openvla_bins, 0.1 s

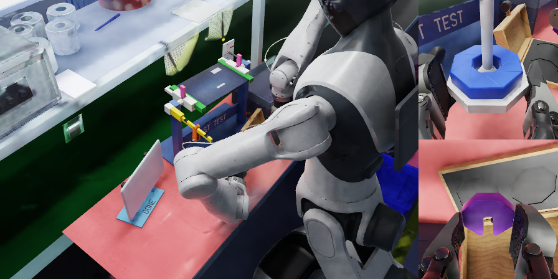R 275 -52 1567, 3 73 68, -66 53 -53, 44. L 104 37 1435, 10 -74 67, 99 7 -8, 68. Camera 1140, 0 -72 -69

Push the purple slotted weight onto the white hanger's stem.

122 130 113 128 119 118 64 128 128 128 128 128 128 111
